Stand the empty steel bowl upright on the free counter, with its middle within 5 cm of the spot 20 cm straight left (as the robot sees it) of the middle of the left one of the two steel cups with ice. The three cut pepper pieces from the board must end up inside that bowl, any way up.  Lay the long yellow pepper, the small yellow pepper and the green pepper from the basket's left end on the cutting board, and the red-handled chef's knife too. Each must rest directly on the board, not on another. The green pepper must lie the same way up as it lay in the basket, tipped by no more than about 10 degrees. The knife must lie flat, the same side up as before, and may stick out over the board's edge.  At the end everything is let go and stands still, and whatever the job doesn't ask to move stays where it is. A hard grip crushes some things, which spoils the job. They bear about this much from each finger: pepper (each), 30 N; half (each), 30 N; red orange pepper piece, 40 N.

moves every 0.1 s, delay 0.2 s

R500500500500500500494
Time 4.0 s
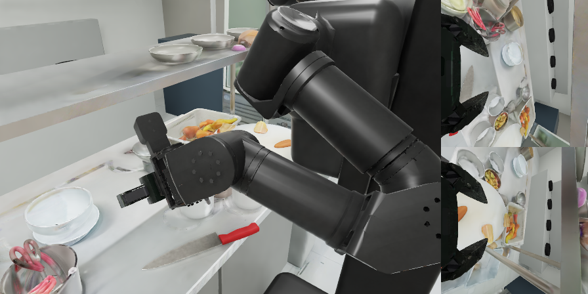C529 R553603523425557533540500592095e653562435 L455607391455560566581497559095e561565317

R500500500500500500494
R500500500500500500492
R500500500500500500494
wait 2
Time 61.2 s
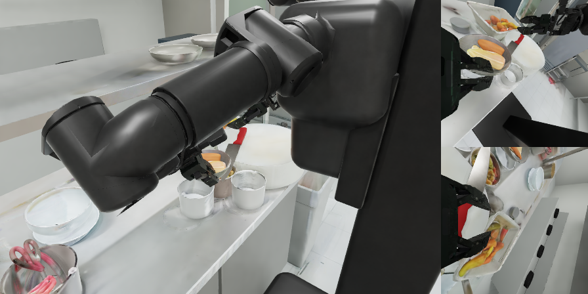C529 R504622522419556517503475597063e637554510 L495630434543573553533542415009e467545322

R495509534502505501500 L479507469
R494508534502505501500 L479506469500501501492
R495507534502506500500 L480506468
R496506534502507499500 L482506467499498501492
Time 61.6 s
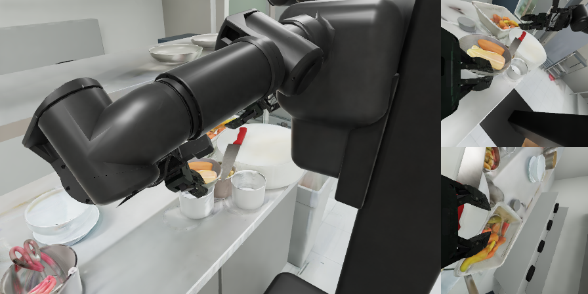C529 R502627533419554521509475596063e634560508 L487632422544574552530542414009e469539317

R496505535503508499500 L483506467499497501492
R496505536503509498500 L485506466499496500492
R497505535502509497500 L485506466499495500492
R496502535502510497500 L485507465499495501492
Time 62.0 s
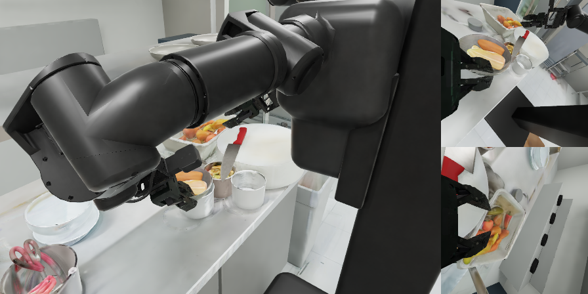C529 R501631545422555529517474595063e630565508 L480633411542574553530543415009e470532314

R498501536502511496500 L487512467499495501492
R498501535501512495500 L488518468499495500492
R498500536501513495500e475517499 L491525473499496500492
R497499536501513495500e471517499 L492529477499496500492
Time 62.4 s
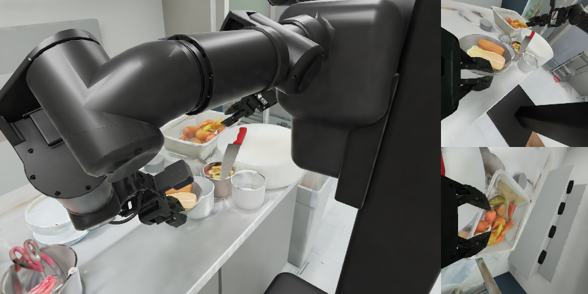C529 R501634556431560539529473592063e623570508 L474636399537574556535544418009e472527312

R497499536501513495500 L497532484
R497499536500513495500 L497533487
R497498524500508497500 L499521493
R498498520500507497500 L499518495500498500492
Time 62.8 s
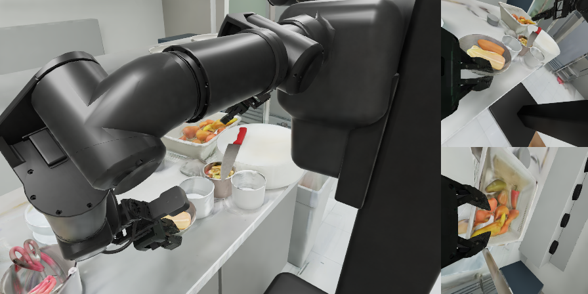C529 R501637568444567549542471586063e613575508 L471648391535575557538544419009e472532313

R502503521500507496500 L499519496
R500502521500507496500 L501521495
R501501518500506497500 L501515497
R500500515500505498500 L501512497
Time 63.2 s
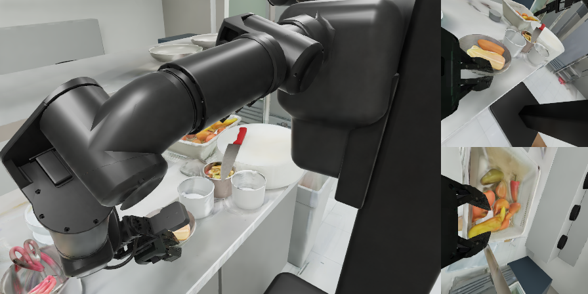C529 R501639574453571552548471583063e605577509 L471655390534575557538545419009e471538315

R502502513499504497500 L501510497
R502501511500503498500 L500509498
R501499510500502499500 L501508498
R502501509500502498500 L501507498
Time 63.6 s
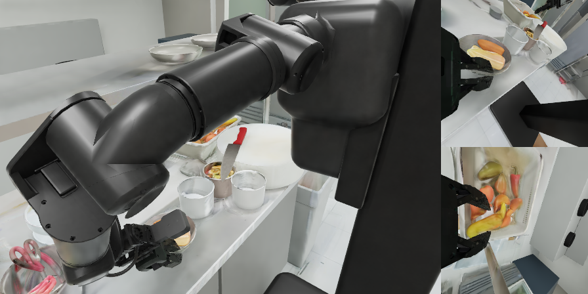C529 R501640577458574553551471581063e599578510 L471660389534575557539545419009e471542316

R503501510500503498500 L501506498499499499492
R502500509501503498500 L501506498
R503500509501503498500 L501506498
R502499508 L501505498
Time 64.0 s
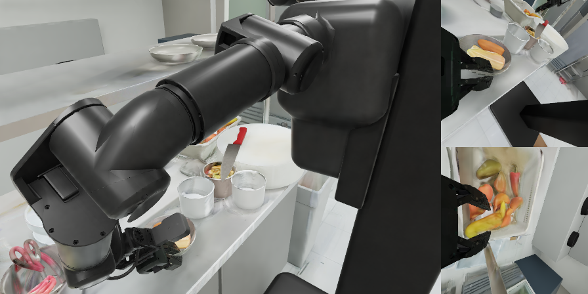C529 R500642578460575552552472580063e596577510 L471662389534575557539544419009e471544317

R503499508 L501502498e504503497
R504498507 L501501498e504502497
R504498507 L501502497
R503498507 L501502497
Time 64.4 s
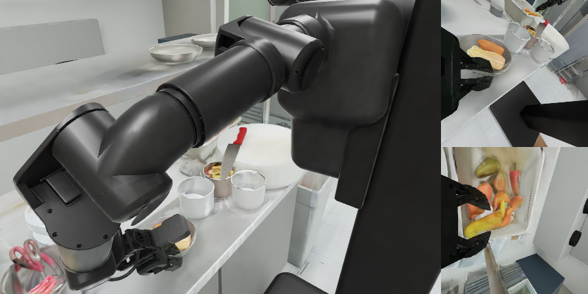C529 R500642579461576553553472580063e595577510 L471663389534575557539544419009e471545317

R503498507
R503498505
R502499503
R502499502
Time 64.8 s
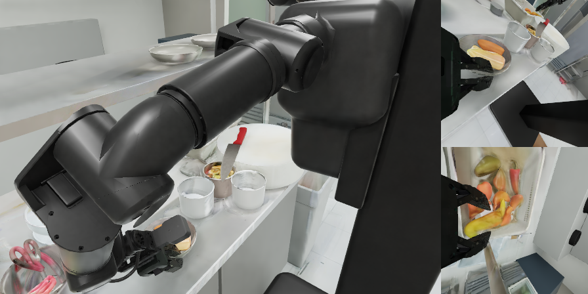C529 R501642580462575553553471579063e595577510 L471663389534575557539544419009e472546317

hold
hold
hold
hold
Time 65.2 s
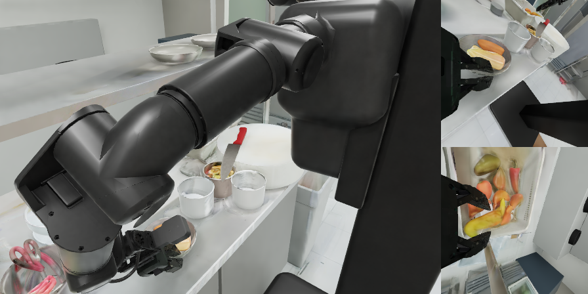C529 R501642580462575554554470579063e595577511 L471663389534575557540544419009e472546317

R500500501500500500510 L500500500500500500514
R500500501500500500510 L500500500500500500513
R500500500500500500508 L500500500500500500511
L500500500500500500505
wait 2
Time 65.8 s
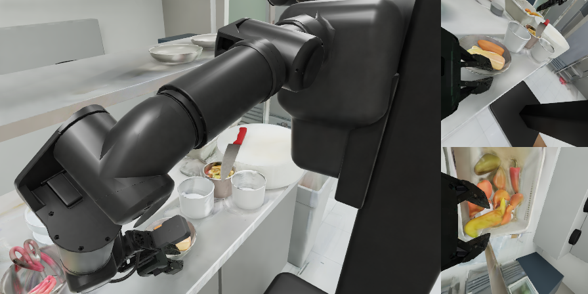C529 R501642580462575554554470579073e595577511 L471663389534575557540544419020e472545317

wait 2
R499503500498500500500 L498492496
R499507501496501499500 L497483492501502499500
R499511502496501498500 L496473490502505496500
R497513502496501499500 L493468490503506494500
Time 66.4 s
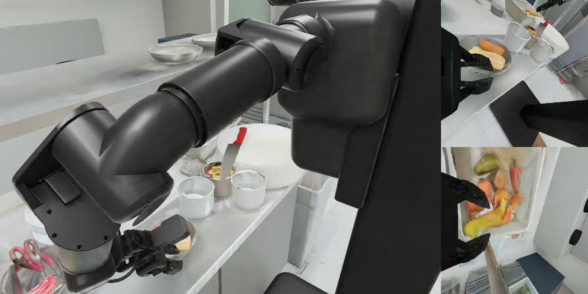C529 R501642581463576553554471579073e594577511 L471661387535574557540544419021e472544316

R497515503497501499500 L488467490504506493500
R497516504497501499500 L489469491505507491500
R497511502 L491482496504504495500
R497508502 L489488496501499501500
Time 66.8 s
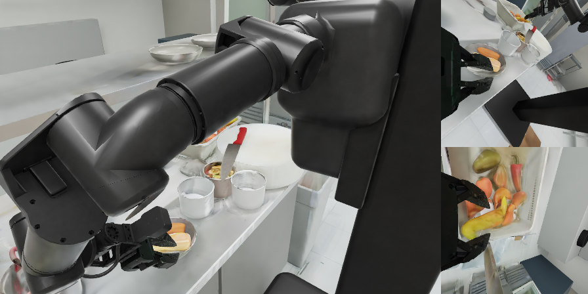C529 R501648582465579550555474580073e590576512 L470648383548567556537543418021e471542317

R497508502 L492486492499497503500
R498510500 L493484490498497503500
R498507500 L497488492499498502500
R498506500 L498491494499498502500
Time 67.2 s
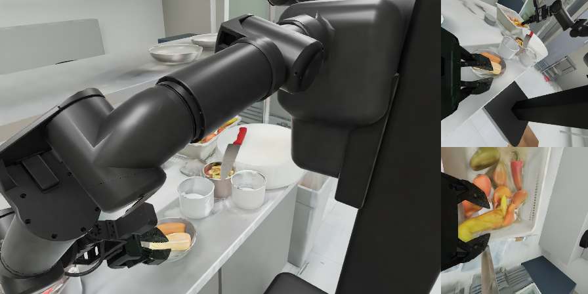C529 R500651583465580549555475580073e588576512 L466642380547567558537544418021e470541316

R498505500 L499494494498499503500
R499505499 L499494495499499502500
R499504498 L500495496499499502500
R499504498 L500497496
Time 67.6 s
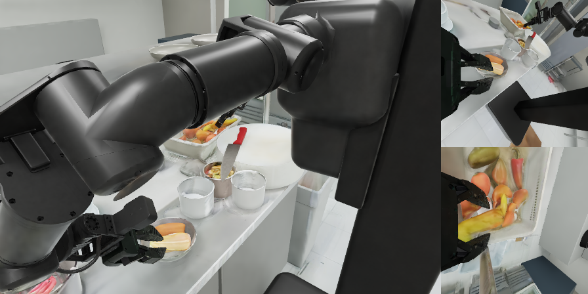C529 R500653584465580549555475580073e587576512 L464639378543569558538544419021e471533314

R499505498 L501496496499499501500
R499505498 L501497497
R499505498 L501497497499499501500
R499504498 L501497498
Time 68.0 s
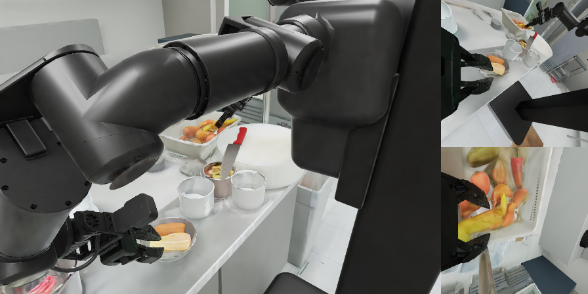C529 R499653584465580549555475580073e587576512 L463637376540571558538544419021e471529313

R500503498 L502498499
R500503498
R500503498 L502500501
R500503498
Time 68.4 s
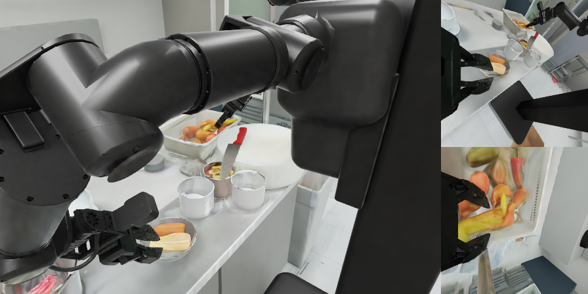C529 R499654584465580549555475580074e586576511 L463636375539572558539544419021e472527313

R500502498
R500502498
R500502498
R500502498
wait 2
R500501499499500500494
R500501499499500500494
R500501499499500500494
R500500499499500500487
R500500499500500500487
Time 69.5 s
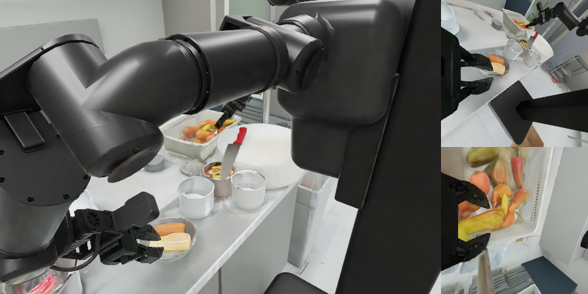C529 R499654584465580549555475580071e586576511 L463636375539572558539544419021e472527313

R500500500500500500487
R501500500500500500487
R501500501500500500487
R501500501500500500487
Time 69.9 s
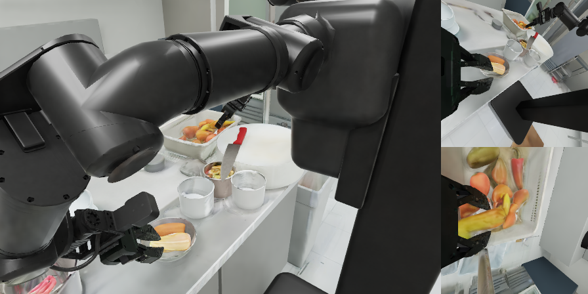C529 R499654584465580548555476580062e586576511 L463636375539572558539544419021e472527313

R501500501500500500487
R501500501500500500494
R501500501500500500494
R501500501500500500494
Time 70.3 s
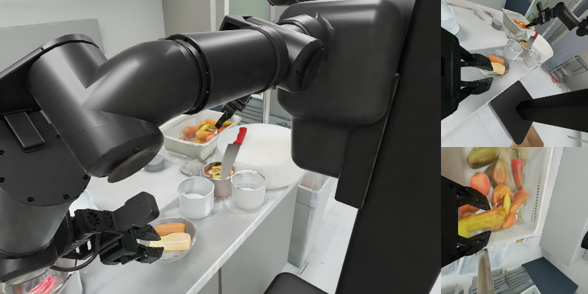C529 R499654584465580548555476580059e586576512 L463636375539572558539544419021e472527313

R501500501500500499504
hold
hold
hold
hold
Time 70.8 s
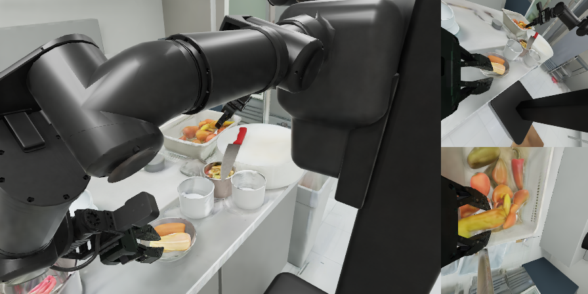C529 R499654584465581548554476580059e586576512 L463636375539572558539544419021e472527313

R500490501
R500481501
R501471498503501504500
R501464496506502506500
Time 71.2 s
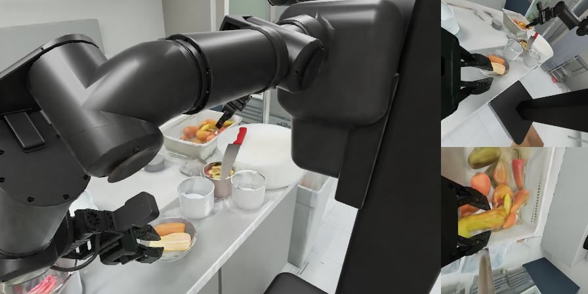C529 R500654583466581547554476580059e586576512 L463636375539572558539544419021e472527313

R512472487507503506500
R518478482507504507500
R524484479506505506500
R525485479506505506500
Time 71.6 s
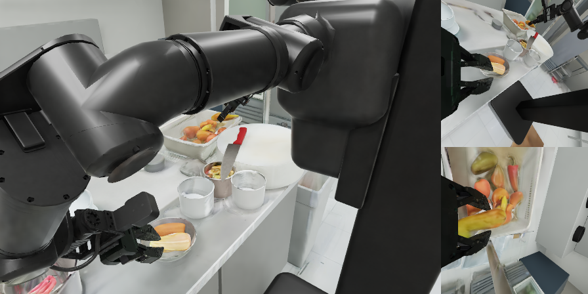C529 R503642580464575555559473576059e595579509 L463636375539572558539544419021e472527313

R525486478504504505500
R527489478502504504500
R528489481500504504500
R528490481499504504500e526507473
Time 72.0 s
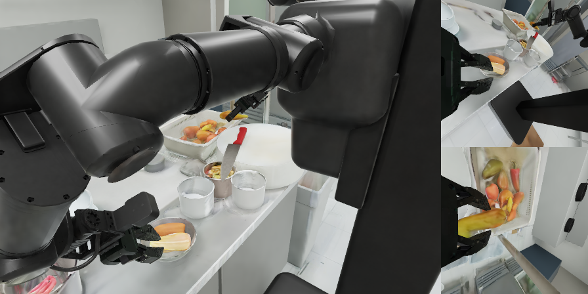C529 R513637571463569562565472570058e609584499 L463636375539572558539544419021e472527313

R530490483498504503500e524505473
R530492482497504503500
R531492484497503503500
R531493483496503503500
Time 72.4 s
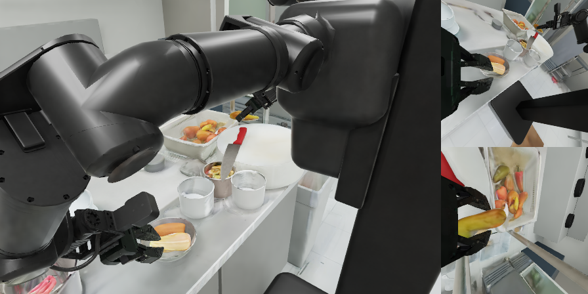C529 R525635563464570562569476568058e619586490 L463636375539572558539544419021e472527313

R531493483496504503500
R530492483498504503500
R530493482499504502500
R530494481499504502500
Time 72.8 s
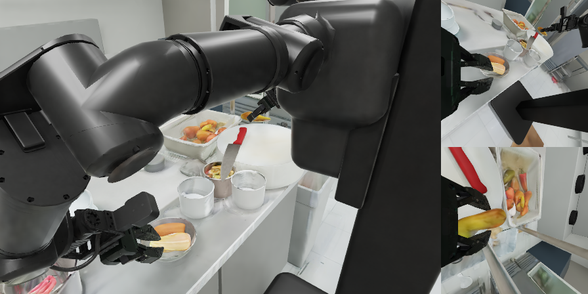C529 R537633556464572559573482566058e629585481 L463636375539572558539544419021e472527313

R529494481500504503500
R529494480501504503500
R530497478501504502500
R528498479502504501500
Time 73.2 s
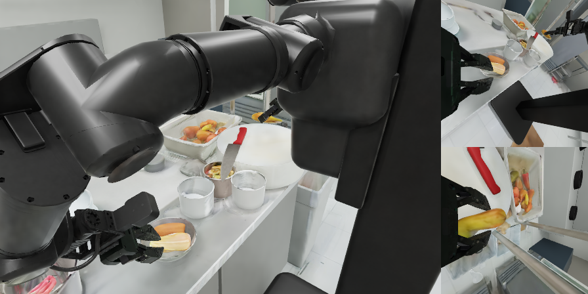C529 R549631548465572560577485562058e639581469 L463636375539572558539544419021e472527313

R518499486
R513504488501501501500
R511505491501502502500
R512508488
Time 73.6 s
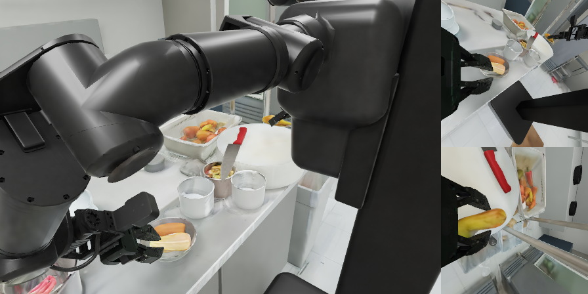C529 R558632542467570563579484559058e647575458 L463636375539572558539544419021e472527313

R508504492501501501500
R504505496
R501506497
R500505499
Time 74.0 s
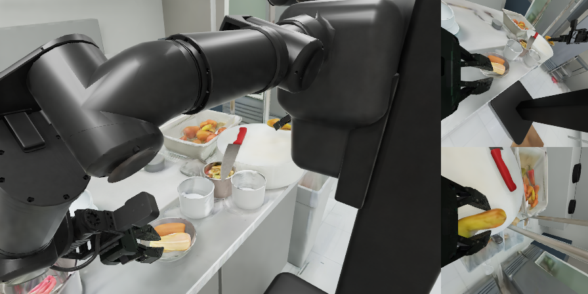C529 R563635538468570564581484557058e650571452 L463636375539572558539544419021e472527313

R499502500
R499502501
R498501501e503497504
R498501501e503496504
